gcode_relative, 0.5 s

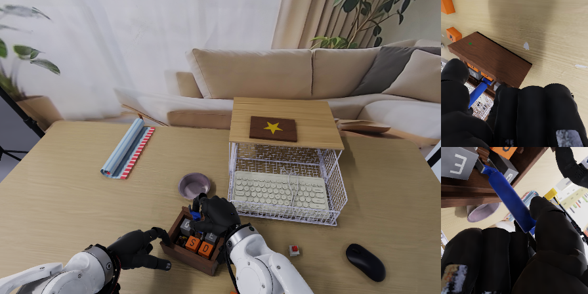R 407 55 136, 10 94 -34, -99 11 1, 15, tips 5 -130 205, 14 -147 192, -20 -127 106, -7 -125 94, 13 -116 90. L 314 128 99, -7 -81 -58, 89 21 -41, 58, tips -34 118 210, -14 190 209, -19 130 106, -5 129 94, 12 123 88. Camera 93 -24 719, 70 1 -72, 1 -100 -1

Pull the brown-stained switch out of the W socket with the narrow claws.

T1 G91 G1 X-0.3 Y0.2 Z36.2 A-0.1 B0.1 C0.0 S0.0
T2 G91 G1 X0.0 Y0.0 Z0.0 A0.0 B0.0 C0.0 S60.1
